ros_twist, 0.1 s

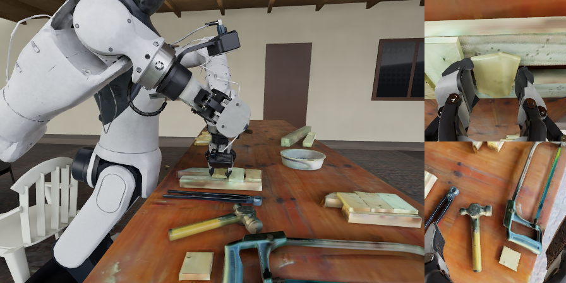R 360 -436 260, 75 33 -57, 40 -92 -1, 120. L 314 -93 42, 0 14 -99, -100 4 0, 46. Camera 365 -869 318, -10 97 -21, 100 10 0

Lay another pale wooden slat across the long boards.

right_twist: {linear: {x: 0.000, y: 0.000, z: 0.000}, angular: {x: 0.00, y: 0.00, z: 0.00}}
right_gripper: {position: 0.120}
left_twist: {linear: {x: 0.000, y: 0.000, z: 0.000}, angular: {x: 0.00, y: 0.00, z: 0.00}}
left_gripper: {position: 0.034}
